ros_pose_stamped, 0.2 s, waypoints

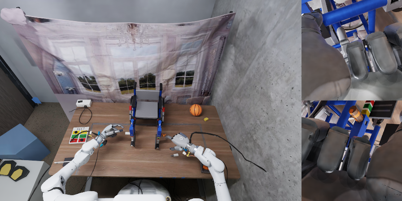R 447 -185 218, 33 31 -89, -83 -36 -43, 61, tips -62 -121 236, -58 -194 237, -25 -138 135, -4 -141 131, 14 -147 123. L 573 174 197, -5 -100 -2, 88 -4 -46, 31, tips -62 142 220, -61 183 221, -30 148 124, -9 149 120, 11 155 112. Camera -74 -9 1244, 67 -3 -74, -1 -100 3
right_pose: {position: {x: 0.4468, y: -0.1854, z: 0.2184}, orientation: {x: -0.823, y: 0.518, z: -0.057, w: 0.225}}
right_gripper: {position: 0.0606}
right_thumb: {thumb_x: -0.0624, thumb_y: -0.1209, thumb_z: 0.2361}
right_index: {index_x: -0.0585, index_y: -0.1935, index_z: 0.2367}
right_middle: {middle_x: -0.0251, middle_y: -0.1383, middle_z: 0.1350}
right_ring: {ring_x: -0.0045, ring_y: -0.1407, ring_z: 0.1311}
right_little: {little_x: 0.0145, little_y: -0.1473, little_z: 0.1229}
left_pose: {position: {x: 0.5729, y: 0.1741, z: 0.1974}, orientation: {x: 0.384, y: 0.601, z: -0.609, w: 0.347}}
left_gripper: {position: 0.0309}
left_thumb: {thumb_x: -0.0619, thumb_y: 0.1421, thumb_z: 0.2201}
left_index: {index_x: -0.0608, index_y: 0.1832, index_z: 0.2214}
left_middle: {middle_x: -0.0301, middle_y: 0.1477, middle_z: 0.1235}
left_ring: {ring_x: -0.0090, ring_y: 0.1489, ring_z: 0.1201}
left_little: {little_x: 0.0105, little_y: 0.1548, little_z: 0.1124}

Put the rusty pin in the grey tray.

right_pose: {position: {x: 0.4688, y: -0.1995, z: 0.2046}, orientation: {x: -0.754, y: 0.604, z: 0.021, w: 0.256}}
right_gripper: {position: 0.0650}
right_thumb: {thumb_x: -0.0627, thumb_y: -0.1203, thumb_z: 0.2361}
right_middle: {middle_x: -0.0251, middle_y: -0.1384, middle_z: 0.1349}
left_pose: {position: {x: 0.5729, y: 0.1741, z: 0.1974}, orientation: {x: 0.385, y: 0.600, z: -0.609, w: 0.348}}
left_gripper: {position: 0.0334}
left_thumb: {thumb_x: -0.0617, thumb_y: 0.1424, thumb_z: 0.2200}
left_index: {index_x: -0.0608, index_y: 0.1831, index_z: 0.2214}
